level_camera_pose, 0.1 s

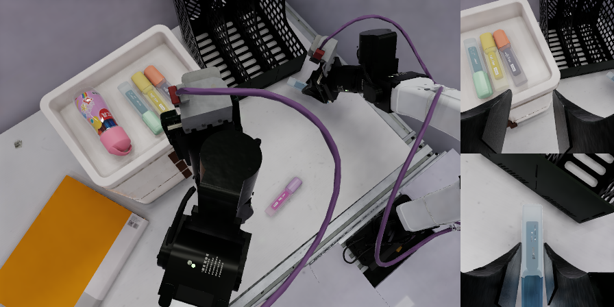R 193 691 373, -72 57 38, 45 -2 89, 24. L -51 433 187, -26 29 92, 96 0 27, 48. Camera 753, -1 96 27, 100 1 0
R548673343428557538545498589024 L487608297474529592596500527048

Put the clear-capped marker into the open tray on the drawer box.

R546661340430558541549499587000 L494610295487529595599500514048
